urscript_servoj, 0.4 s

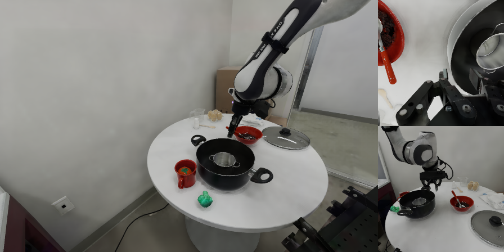R joints -21 29 19 -127 -1 163 -39, 591 10 145, 16 15 -98, -59 81 2, 40. Camera 137 403 501, 82 -33 -47, -40 -91 -7
servoj([-0.3684, 0.5023, 0.3304, -2.2090, -0.0210, 2.8481, -0.6867])
rq_move(132)

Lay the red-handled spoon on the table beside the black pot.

servoj([-0.5939, 0.6314, 0.4744, -2.0699, 0.0175, 2.8224, -0.9705])
rq_move(133)
